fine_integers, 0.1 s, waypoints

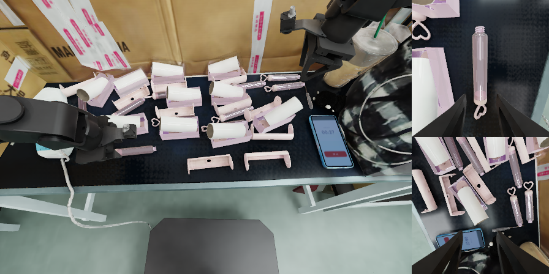R 558 -195 193, 7 13 -99, 98 -17 5, 42. L 418 261 50, 18 -17 -97, -98 -12 -16, 38. Base. Camera 217 24 484, 48 1 -88, 2 -100 0
55833,-19515,19258,-23574,-19902,-2104,4206,41763,26134,4993,23195,-20754,3950,3799,0,0,0

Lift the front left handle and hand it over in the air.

55811,-19601,19268,-23589,-19894,-2099,4280,41851,26111,3251,23372,-20728,4008,3898,0,0,-8
